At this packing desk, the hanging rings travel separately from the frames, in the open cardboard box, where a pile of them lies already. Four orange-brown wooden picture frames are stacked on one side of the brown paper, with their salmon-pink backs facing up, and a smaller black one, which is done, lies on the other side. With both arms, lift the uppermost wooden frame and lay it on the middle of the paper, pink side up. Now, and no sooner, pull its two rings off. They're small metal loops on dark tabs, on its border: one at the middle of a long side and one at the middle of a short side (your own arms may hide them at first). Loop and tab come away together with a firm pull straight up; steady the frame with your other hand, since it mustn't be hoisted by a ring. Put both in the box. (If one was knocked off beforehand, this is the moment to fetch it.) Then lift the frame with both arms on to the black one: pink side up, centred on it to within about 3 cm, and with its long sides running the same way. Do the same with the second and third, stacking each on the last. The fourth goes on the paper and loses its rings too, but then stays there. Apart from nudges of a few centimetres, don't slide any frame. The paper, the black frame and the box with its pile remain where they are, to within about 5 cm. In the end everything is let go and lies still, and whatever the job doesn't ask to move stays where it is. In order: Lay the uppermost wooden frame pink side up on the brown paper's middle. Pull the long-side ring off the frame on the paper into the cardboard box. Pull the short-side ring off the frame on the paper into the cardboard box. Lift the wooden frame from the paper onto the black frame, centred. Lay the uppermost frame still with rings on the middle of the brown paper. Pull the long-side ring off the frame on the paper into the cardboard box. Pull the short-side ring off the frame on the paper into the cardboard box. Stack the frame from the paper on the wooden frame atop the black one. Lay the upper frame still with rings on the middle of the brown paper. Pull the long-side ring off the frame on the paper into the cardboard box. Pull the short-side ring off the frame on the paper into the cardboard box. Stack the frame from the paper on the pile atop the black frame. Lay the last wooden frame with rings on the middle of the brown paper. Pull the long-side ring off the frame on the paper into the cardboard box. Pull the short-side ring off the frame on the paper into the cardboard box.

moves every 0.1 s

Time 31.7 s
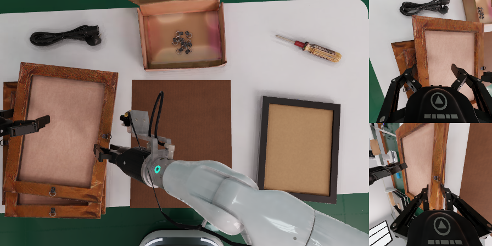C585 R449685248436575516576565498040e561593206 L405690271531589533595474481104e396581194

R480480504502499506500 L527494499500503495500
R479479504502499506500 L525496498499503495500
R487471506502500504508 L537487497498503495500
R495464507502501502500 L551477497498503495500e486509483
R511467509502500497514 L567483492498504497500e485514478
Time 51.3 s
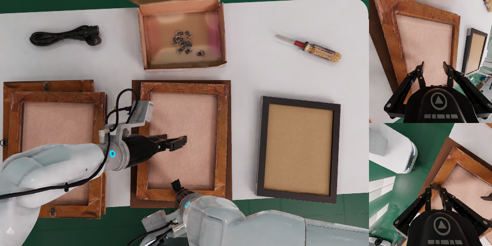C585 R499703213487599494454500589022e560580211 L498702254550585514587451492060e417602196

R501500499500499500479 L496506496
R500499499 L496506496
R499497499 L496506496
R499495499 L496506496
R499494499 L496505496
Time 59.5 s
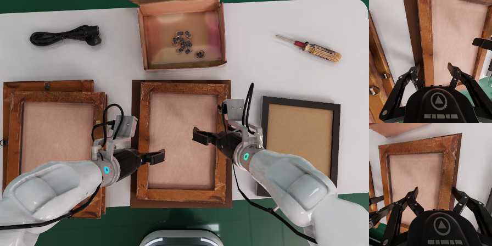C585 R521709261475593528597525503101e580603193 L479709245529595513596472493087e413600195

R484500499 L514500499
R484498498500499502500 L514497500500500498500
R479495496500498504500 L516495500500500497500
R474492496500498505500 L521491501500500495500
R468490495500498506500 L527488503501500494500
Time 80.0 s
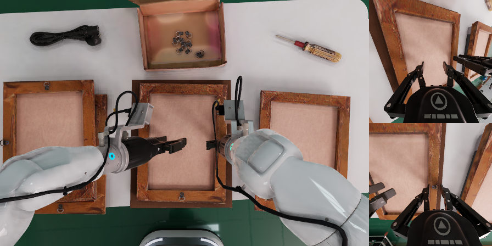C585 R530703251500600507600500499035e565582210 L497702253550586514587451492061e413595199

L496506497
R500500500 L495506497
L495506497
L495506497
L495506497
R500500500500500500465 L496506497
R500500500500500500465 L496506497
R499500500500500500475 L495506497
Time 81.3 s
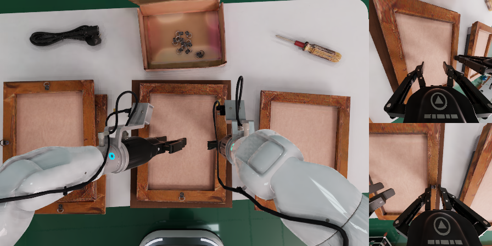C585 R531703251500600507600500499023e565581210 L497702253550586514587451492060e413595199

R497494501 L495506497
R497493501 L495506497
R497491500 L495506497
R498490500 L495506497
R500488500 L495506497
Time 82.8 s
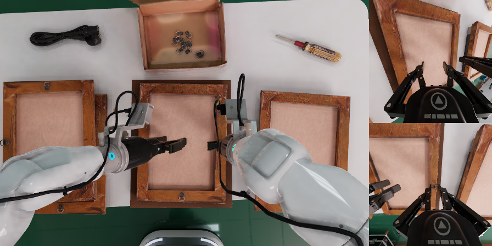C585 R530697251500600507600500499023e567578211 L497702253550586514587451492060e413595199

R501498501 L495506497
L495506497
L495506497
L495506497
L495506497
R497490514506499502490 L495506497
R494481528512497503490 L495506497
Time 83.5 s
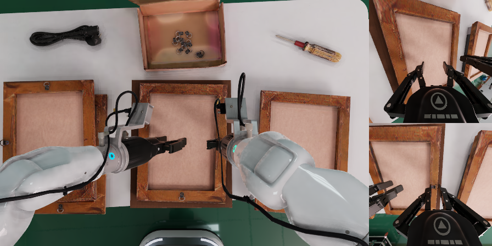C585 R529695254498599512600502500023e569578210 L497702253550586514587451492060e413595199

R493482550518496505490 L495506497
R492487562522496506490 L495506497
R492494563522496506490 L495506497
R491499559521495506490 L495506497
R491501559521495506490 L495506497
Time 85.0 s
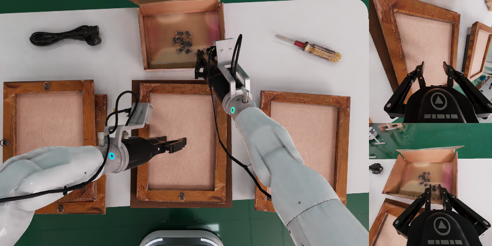C585 R516700317474568569597515521023e560598203 L497702253550585514587451492060e413595199

R498500501500500500512 L495506497
L495506497
L495506496
R498501499 L495506496
L495506497
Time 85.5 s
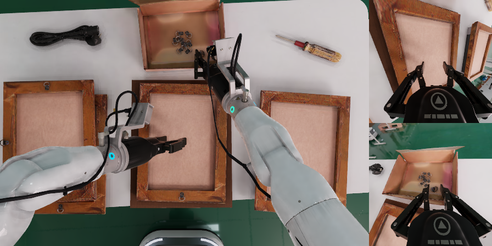C585 R516700317475568569597515521035e561598203 L497702253550585514587451492060e413595199

R501489492 L495506497
R504478485 L495506496
R514464471501494497500e565496482 L495506496
R527455461502491494500e577487478 L495506497
R534469451500484490500e573473481 L495506497
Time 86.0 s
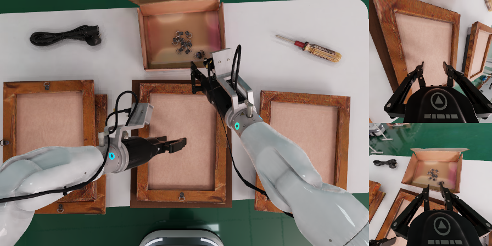C585 R513689303468569565593513533035e579594199 L497702253550585514587451492060e413595199

R533489446499478488500 L495506496
R527498448498476489500 L495506496
R519496452498476489500 L495506497
R515492457499476490500 L495506497
R508490457499475491500 L495506496
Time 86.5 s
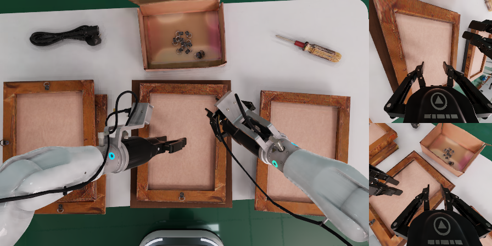C585 R522690274458579544569497572035e597576197 L497702253550585514587451492060e413595199

R506494454498475490500e514484493 L495506496
R503498448497474489500e511491493 L495506497
R499504446495475490500 L495506497
R496505448496474490500 L495506496
R487503453496474491506 L495506496
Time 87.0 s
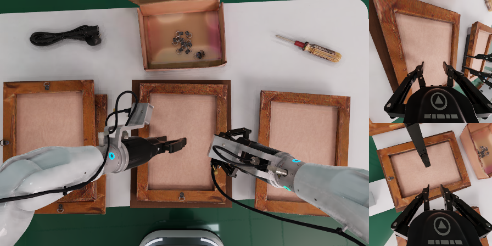C585 R522690249459589519528492596036e598570197 L497702253550585514587451492060e413595199

R482504453496473490506 L495506496
R475506454496472490500 L495506497
R470506455496471490500 L495506497
R465507456497472489500 L495506496
R462507456498472489500 L495506496
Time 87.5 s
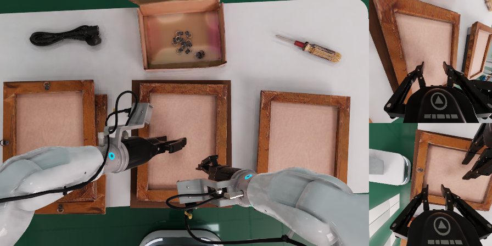C585 R511694226473596496481498598040e581567208 L497702253550585514587451492060e413595199

R462508459500472490500e440506521 L495506496
R465509462500474491500e442511514 L495506496
R476516471500484495500 L495506496
R485521482501492498500 L496506497
R497515492501497499500 L496506497
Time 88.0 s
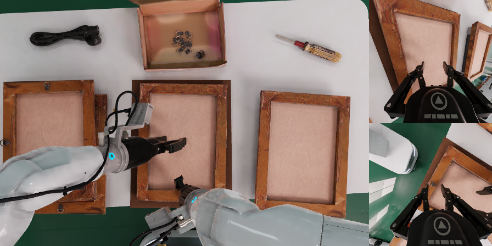C585 R501700215485599492454500589040e561571213 L497702253550585514587451492060e413595199

R497506493 L495506496
R499502497 L495506496
R500502498 L495506496
R500501498 L495506496
R500501498 L495506496
R500501498 L495506496
R500501498 L495506496
L495506496
L495506496
L495506496
R499503497500500500495 L496506496
R498505496500500500495 L496506496
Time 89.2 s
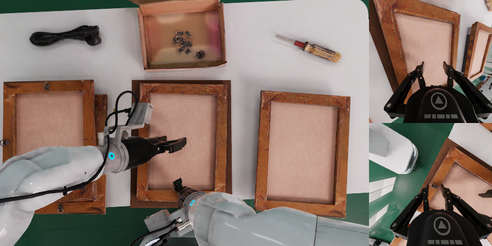C585 R500701214485599492453500588039e560572213 L497702253550585514587451492060e413595199

R498505496 L495506496
R499503498e503510497 L495506496
R500502499e504511497 L495506496
R501503498 L496506496
R502503499 L496506496
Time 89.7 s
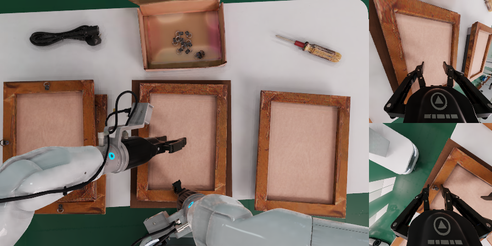C585 R500703212485599492453500588036e561576212 L497702253550585514587451492060e413595199

L495506496
R500501502 L495506496
R500502502e503509497 L495506496
R500502501e504510497 L496506496
R502503498 L496506496
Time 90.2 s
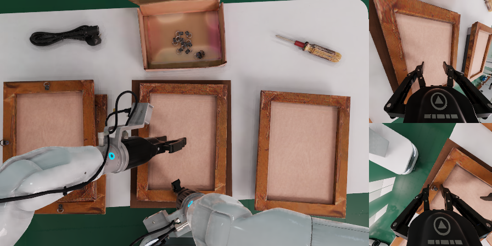C585 R499703213485599492453500588036e561578212 L497702253550585514587451492060e413595199

R502503499 L495506496
R500500500 L496506496
L496506496
L496506496
L496506496
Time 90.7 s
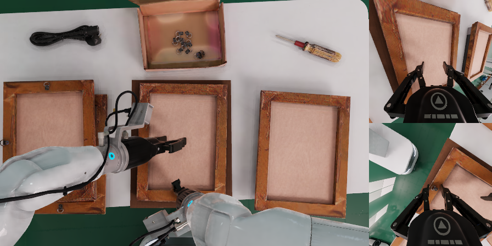C585 R499703213485599492453500588036e561578212 L497702253550585514587451492060e413595199

R500500500500500500464 L496506496
R500500500500500500464 L495506496
R501501501500500500474 L495506496
R501501501500500500479 L496506496
R500501501500500500479 L496506496
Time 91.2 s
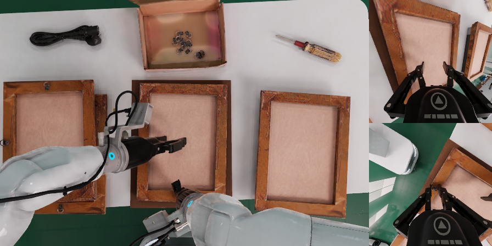C585 R499703213485599492453500588022e561578212 L497702253550585514587451492060e413595199

R500501501500500500479 L495506496
R500499501 L495506496
R499498501 L496506496
R499496501 L496506496
R499494501 L495506496
R500492501e504501499 L495506496
R500491501e505501499 L495506496
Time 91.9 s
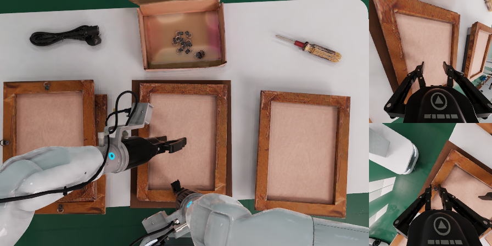C585 R499701213485599492452500588022e561578212 L497702253550585514587451492060e413595199

R501490500 L495506496
R503488500 L495506496
R501490503 L495506496
R501495504 L495506496
R500498502 L495506496
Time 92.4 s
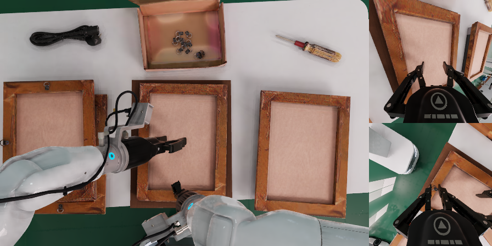C585 R499698212485599492453500588022e563576212 L497702253550585514587451492060e413595199

R500498501 L495506496
L495506496
L495506496
L495506496
L495506496
L495506496
L495506496
L495506496
R508490507498507502490 L494503496500501502500
R515480513496514505490 L493500496499501503500
R529483533497522508490 L492495497499500504500
R537490545499526510490 L493489500500500504500
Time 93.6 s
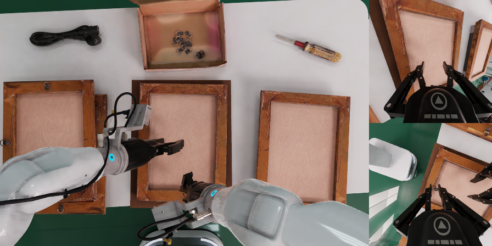C585 R504691220474596492471500596022e575574209 L496701251547587512588454493060e413593200

R542496550502529510490 L493483501501501505500
R542498546502530510490 L489482502500500506500
R537499546503529510490 L484487499500500507535
R533501547504529510490 L480493496500500507535
R526502547504529509490e527516472 L477500492500500507526
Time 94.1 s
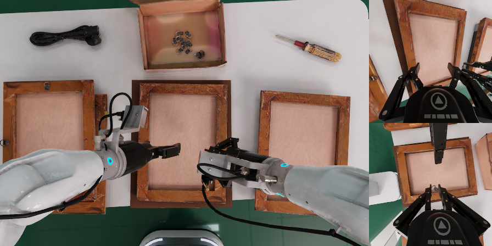C585 R519688246458589515521493597022e598577195 L489696249537592512593463494091e412587202

R522502547504529509490 L476505493500500507508
R513503546504527509490 L478507492500500506500
R509504545503526509490 L480507492500500505500
R502502550503526510490 L482507493500500505500
R499502552503526510490 L483507493500500504500
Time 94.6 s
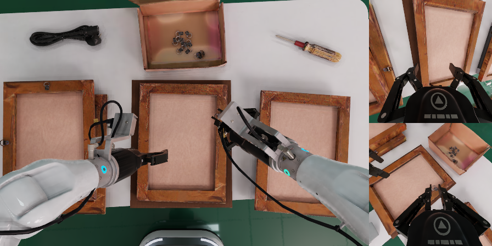C585 R524687273458580543568496573022e600585189 L480699245529595511596472495095e410586202

R492502552503525510490 L488507494500500503500
R488503552503524511490 L489509495
R485504551503523511490 L494509497
R484506549502524511490 L497508499
R482511545501521509490 L499505500
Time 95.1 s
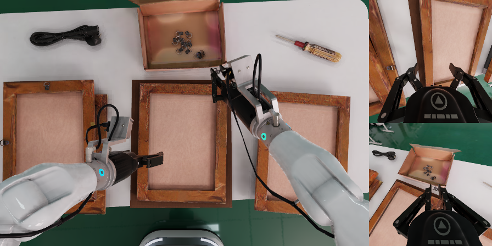C585 R523686302470569565594509534022e586598192 L477703243527596511596474495095e409587201

R479516540501517508490 L499502499
R478525530500510506490 L499501500
R477530521500503503490
R482529515
R483520516
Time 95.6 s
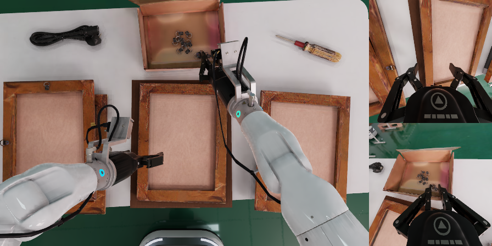C585 R518699315475568569597514522022e566604198 L477703243527596511596474495095e409588201

R487508510500500502515
R491499506500502502515
R495497503500500501513
R497500500
hold
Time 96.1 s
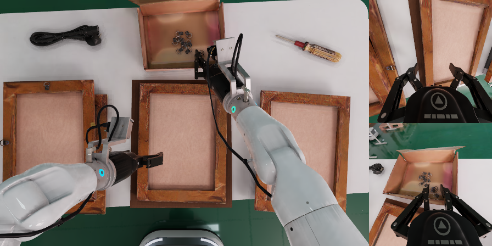C585 R516700317474568569596516522035e561603200 L476703243527596511596474495095e409588201

hold
hold
R502490494
R504480488
R514471474499499497540e548505482
R525471462496500497540e550502480
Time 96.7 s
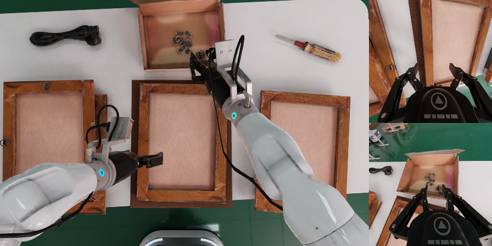C585 R514689310472568568596518522055e571602197 L476703243527596511596474495095e409588201

R525489449489502498540
R523506442484503498536
R516510442482503499524
R512508445482502500513
R512509445482502501500
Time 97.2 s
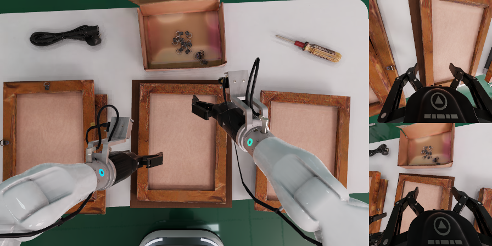C585 R520692281474585546597523512100e583598195 L476703243527596511596474495095e409588201

R511510445482502500500
R510512451483502500500
R507512458485502500500
R506516475491502500500
R503520488496500500500
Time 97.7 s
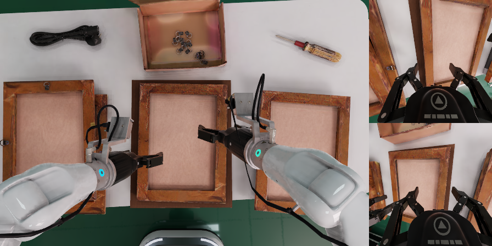C585 R524698262475593526597525503100e584594197 L476703243527596511596474495095e409588201

R500515494
R500508494
R499502498
R499502498
R499502498
R500502498
R500502498
R500502498
R500502498
R500502498
R500502498
R500502498
hold
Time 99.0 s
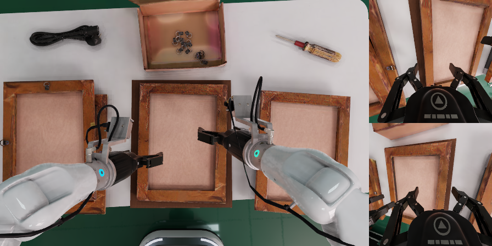C585 R524701261475594525597525503100e583596196 L476703243527596511596474495095e409588201

hold
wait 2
R498507502 L501507501500500501500
R496514503 L501514502
R494516501 L506516499
R491514499 L510514498
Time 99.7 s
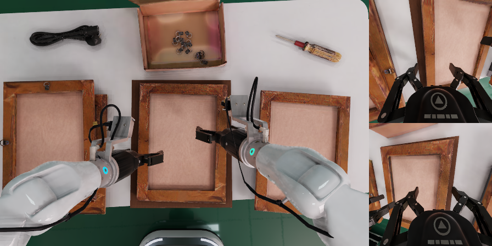C585 R523705261475594525597525503100e581598196 L477708244525596511597475495095e411590201

R490511499 L512511498
R489510499 L513509498
R488505499 L513503499
R487501498500500501500 L514499499500500498500
R483497497500499503500 L515495501
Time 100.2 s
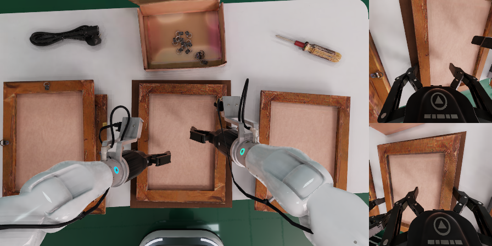C585 R520709262476594525597524503101e578600197 L481711244526596511597474495095e415592201

R480495496500499504500 L516493503501500497500
R474493495499499505500 L522490504501501495500
R469491495499498506500 L528487506502501494500
R469483497500498507500 L531479508502500493500
R469475499500498507500e503489506 L534471509502501493500
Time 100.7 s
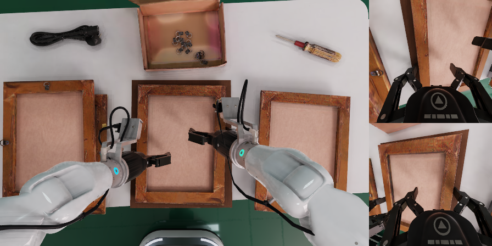C585 R519708261475594524597525503103e578600196 L481711243526596511597475496098e415592201

R470478500500499507500e502490506 L534473511503501493500
R471483501501499506507 L534478512503501493507
R469488498501498506500 L532483509503501493500
R469489498500497506500 L532483509503501493500
R470490498500498506500 L532484509503502493500
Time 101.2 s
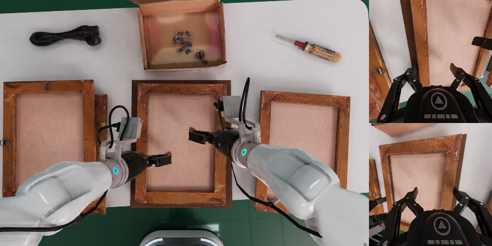C585 R519705261474594524597526503104e579597198 L481708243526596511597474496099e414591202

R470490498500499506500 L532484509503501493500
R469490498500498506500 L531484509502501493500
R469490498501498506500 L532484509502501494500
R469490498500498506500 L532484510503500494500
R470490498500498506500 L532485509503501494500
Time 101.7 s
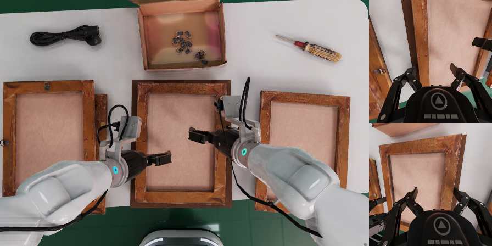C585 R519705261474593525597526504104e579597198 L481707244525596511597475497099e414591202

R470491497500499506500 L532485507503502493500
R469490497500499506500 L532486508502502493500
R469490497500498506500 L532486508502502493500
R470491497500498505500 L532485508502501493500
R470491497500498505500 L532484509503501493500
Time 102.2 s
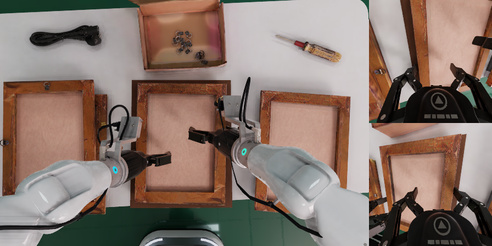C585 R519705261474593525597526503104e579597198 L481708243526596510597475496099e414591202

R470491497500498506500 L533485509503501493500
R470491497500498506500 L532485509503501493500
R470491497500498506500 L532485509503501493500
R470491497500498506500 L533485508503501493500
R470475498500498506500 L537469510503501493500
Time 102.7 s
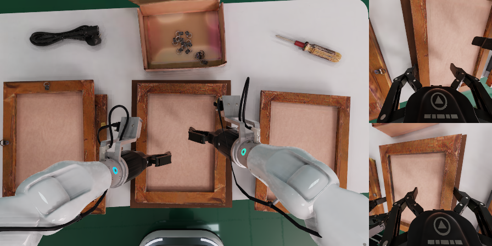C585 R519704261475594524597525503104e580596198 L481707243526596511597475497099e415590203

R470460499500498507500 L541453512503502492500
R486451501501498507500 L554445514503503492500
R501451501501499507500 L567444514504502492500
R519466499500500506500 L583455508504504491490
R527480498500500505500 L589466505504506490490
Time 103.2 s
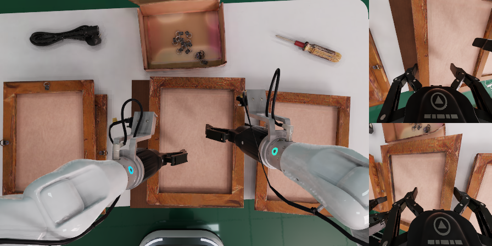C585 R531690262474593525597526504105e590589196 L494693245527596511596474496098e421584208

R530489494500501506500 L588474502504505489490
R530492493499501506500 L586475500504505488484
R532494491499502506500 L585475499504505486474
R533495491499502505500 L583475498503505485476
R532495490499502505500 L582474497503505483472
